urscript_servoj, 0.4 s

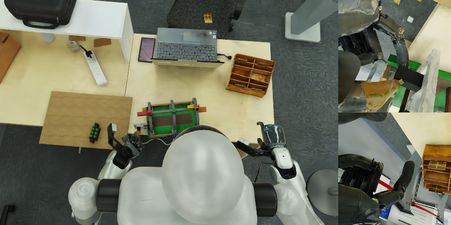R joints 21 -36 -4 -129 57 13 14, 289 -341 189, 42 5 -91, 90 11 42, 57, tips 24 99 131, 18 162 138, 2 107 74, -19 110 78, -39 109 74. L joints 4 12 -21 -98 67 38 18, 314 206 58, 75 -67 1, -1 1 100, 15, tips 56 -116 111, 56 -139 127, 28 -105 67, 7 -114 72, -12 -119 68. Camera -21 46 1323, 33 1 -94, 3 -100 0
servoj([0.3663, -0.6289, -0.0721, -2.2589, 0.9915, 0.2212, 0.2530]) # right
rq_move(96) # right
set_thumb([0.024, 0.099, 0.131]) # right
set_index([0.018, 0.162, 0.138]) # right
set_middle([0.002, 0.107, 0.074]) # right
set_ring([-0.019, 0.110, 0.078]) # right
set_little([-0.039, 0.109, 0.074]) # right
servoj([0.0681, 0.2120, -0.3583, -1.7117, 1.1718, 0.6567, 0.3148]) # left
rq_move(215) # left
set_thumb([0.056, -0.116, 0.111]) # left
set_index([0.056, -0.139, 0.127]) # left
set_middle([0.028, -0.105, 0.067]) # left
set_ring([0.007, -0.114, 0.072]) # left
set_little([-0.012, -0.119, 0.068]) # left

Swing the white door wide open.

rq_move(89) # right
set_index([0.018, 0.161, 0.138]) # right
servoj([0.1272, 0.0983, -0.2982, -1.7269, 1.0752, 0.6573, 0.3197]) # left
rq_move(255) # left
set_thumb([0.055, -0.116, 0.111]) # left
